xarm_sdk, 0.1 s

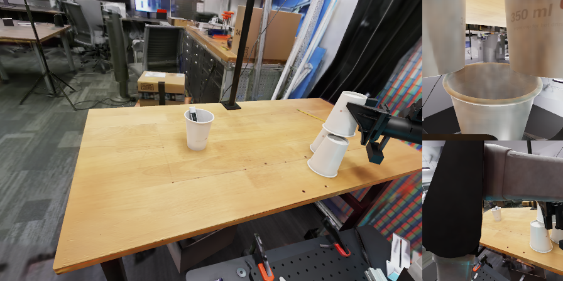R 397 -168 208, 73 68 -6, -68 73 2, 63. Camera 27 395 393, 76 -33 -56, -32 -94 11
arm.set_servo_cartesian([397.4, -168.3, 207.9, 164.2, 86.4, -152.8])
arm.set_gripper_position(729)

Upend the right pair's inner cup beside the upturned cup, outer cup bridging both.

arm.set_servo_cartesian([401.6, -173.8, 202.5, 165.4, 86.4, -151.6])
arm.set_gripper_position(707)
